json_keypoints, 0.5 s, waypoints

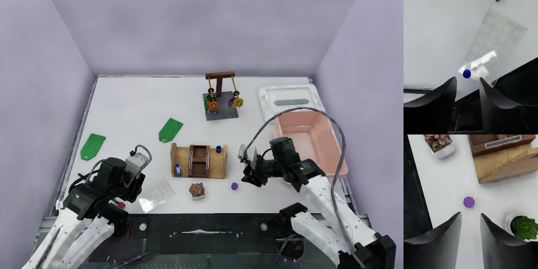R 155 -149 123, 21 74 -64, 96 -28 -1, 28. L 116 238 111, 52 -31 -79, -51 -86 0, 34. Camera -174 6 948, 52 0 -86, 0 -100 0
{"right": {"points": [129.7, -237.7, 200.0, 132.2, -142.5, 123.3, 177.9, -155.9, 122.9]}, "left": {"points": [53.0, 275.0, 206.3, 102.1, 214.5, 111.1, 129.6, 261.5, 111.0]}}

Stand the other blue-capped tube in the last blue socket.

{"right": {"points": [128.7, -238.1, 199.0, 130.4, -142.7, 122.3, 176.5, -155.7, 122.2]}, "left": {"points": [49.9, 276.6, 202.2, 96.7, 218.2, 104.6, 123.5, 264.9, 104.4]}}
